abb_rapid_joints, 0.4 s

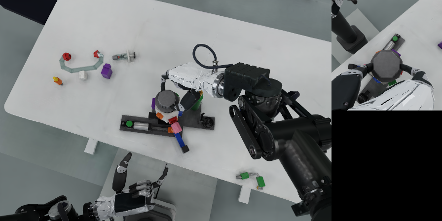R joints 97 -7 -31 50 -45 17 30, 418 53 203, -43 37 -82, 63 78 2, 43, tips 0 97 197, -1 169 206, -11 117 143, -31 122 144, -48 129 144. L joints 11 22 -26 -105 -64 -20 16, 246 41 166, 98 -6 19, 1 -95 -32, 92, tips 25 75 196, 26 190 207, 31 119 145, 50 121 142, 66 128 140. Camera 241 -21 760, 25 12 -96, 36 -93 -2
T_ROB_R: MoveAbsJ [96.7,-6.9,-31.2,50.0,-44.9,16.8,29.8], vmax, fine, tool0;
T_ROB_R: g_MoveTo 43.4;
T_ROB_R: Set_thumb [-0.4,96.6,196.8];
T_ROB_R: Set_index [-1.1,169.3,206.0];
T_ROB_R: Set_middle [-11.0,117.1,143.2];
T_ROB_R: Set_ring [-30.5,121.8,144.2];
T_ROB_R: Set_little [-48.0,129.4,144.4];
T_ROB_L: MoveAbsJ [10.9,22.4,-26.5,-105.3,-64.4,-20.4,16.1], vmax, fine, tool0;
T_ROB_L: g_MoveTo 92.1;
T_ROB_L: Set_thumb [24.8,74.9,195.8];
T_ROB_L: Set_index [26.0,189.6,206.9];
T_ROB_L: Set_middle [31.2,119.0,145.5];
T_ROB_L: Set_ring [49.5,121.2,142.2];
T_ROB_L: Set_little [66.2,128.2,139.7];

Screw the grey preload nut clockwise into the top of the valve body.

T_ROB_R: MoveAbsJ [98.8,-6.1,-31.0,48.3,-44.7,21.6,29.8], vmax, fine, tool0;
T_ROB_R: g_MoveTo 0.0;
T_ROB_R: Set_thumb [-0.4,96.4,196.8];
T_ROB_R: Set_index [-1.1,169.2,206.0];
T_ROB_L: g_MoveTo 95.0;
T_ROB_L: Set_thumb [24.8,75.7,196.0];
T_ROB_L: Set_index [26.1,188.9,207.1];
T_ROB_L: Set_ring [49.5,121.2,142.0];
